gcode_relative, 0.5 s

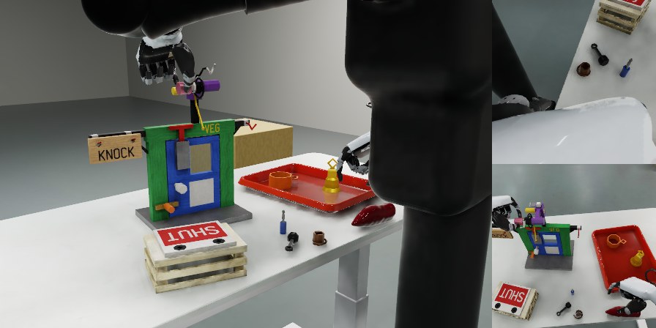R 236 -125 106, -20 74 -65, 96 27 1, 55, tips -28 96 193, -34 176 214, -42 112 160, -63 117 152, -84 123 145. L 456 164 308, -2 -51 -86, 99 -11 4, 23, tips 22 120 188, 24 180 198, 32 129 148, 54 134 141, 75 138 136. Camera -334 658 391, 74 -62 -25, -64 -77 0

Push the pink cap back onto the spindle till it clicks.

T1 G91 G1 X0.0 Y0.0 Z0.0 A0.0 B0.0 C0.0 S59.3
T2 G91 G1 X-0.5 Y-4.6 Z1.6 A0.0 B0.0 C0.0 S0.0
